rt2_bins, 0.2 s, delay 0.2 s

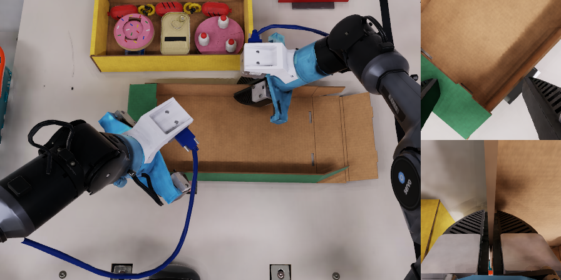R 406 -85 167, 2 62 -79, -100 2 -1, 2. L 267 64 216, 23 -19 -95, -75 -66 -5, 90. Camera 122 -29 834, 27 1 -96, 0 -100 -1

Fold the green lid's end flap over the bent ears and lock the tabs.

0 127 129 128 128 128 129 255 130 133 128 125 132 105 99
